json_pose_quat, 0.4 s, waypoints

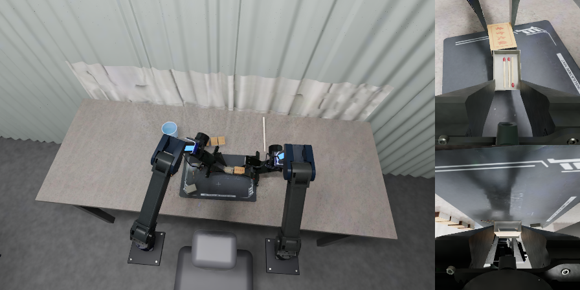R 360 -116 67, 5 78 -62, -100 7 0, 36. L 370 -21 58, -18 -77 -61, -97 24 -1, 32. Camera -100 -21 1161, 48 3 -88, 6 -100 0
{"right": {"position": [0.360, -0.116, 0.067], "rotation": [0.318, -0.615, 0.658, 0.297], "gripper": 0.036}, "left": {"position": [0.370, -0.021, 0.058], "rotation": [0.343, 0.552, -0.709, 0.275], "gripper": 0.032}}

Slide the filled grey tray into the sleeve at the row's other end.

{"right": {"gripper": 0.026}, "left": {"position": [0.371, -0.026, 0.056], "rotation": [0.342, 0.552, -0.708, 0.277], "gripper": 0.021}}
